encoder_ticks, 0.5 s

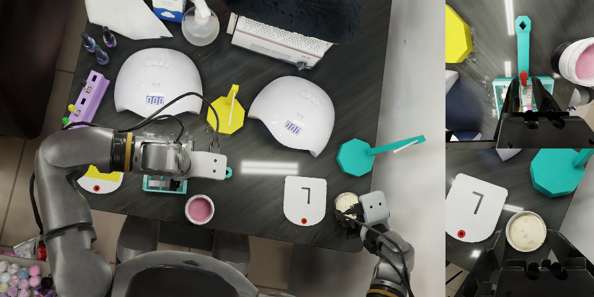R joints 17 -63 -4 15 31 16 47, 189 -358 16, 46 21 -86, 42 -91 0, 64. L joints -77 41 -81 -18 -72 69 -4, 210 21 37, 1 -24 -97, -100 -9 1, 20. Camera 146 30 859, 15 -9 -99, 17 -98 11
2237,1334,2001,2223,2396,2233,2579,64,1173,2510,1131,1838,1227,2834,2004,20

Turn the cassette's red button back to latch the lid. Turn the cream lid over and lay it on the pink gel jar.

2237,1334,2001,2223,2396,2233,2579,57,1150,2521,1155,1824,1197,2854,2007,20
